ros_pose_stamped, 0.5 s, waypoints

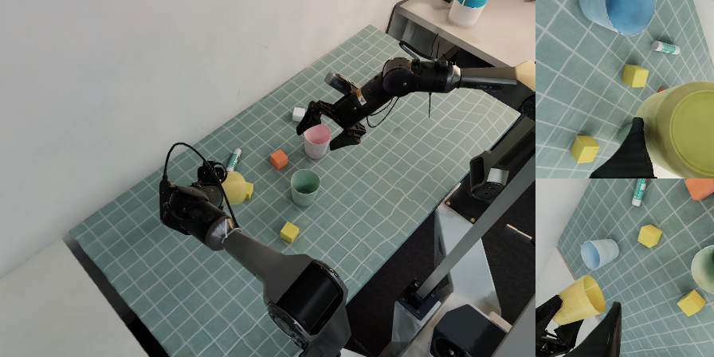R 314 -38 237, 37 50 -78, -51 -59 -62, 95. L 379 209 206, 37 -53 -77, 55 -54 64, 63. Camera -30 456 985, 39 -38 -84, -69 -72 0
right_pose: {position: {x: 0.3139, y: -0.0384, z: 0.2370}, orientation: {x: -0.887, y: 0.323, z: -0.096, w: 0.315}}
right_gripper: {position: 0.0952}
left_pose: {position: {x: 0.3789, y: 0.2092, z: 0.2057}, orientation: {x: 0.875, y: 0.343, z: 0.078, w: 0.333}}
left_gripper: {position: 0.0628}

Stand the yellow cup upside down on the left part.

right_pose: {position: {x: 0.2792, y: -0.0140, z: 0.1674}, orientation: {x: -0.958, y: 0.140, z: -0.235, w: 0.085}}
right_gripper: {position: 0.0958}
left_pose: {position: {x: 0.3717, y: 0.3271, z: 0.1477}, orientation: {x: 0.952, y: 0.185, z: 0.226, w: 0.089}}
left_gripper: {position: 0.0560}
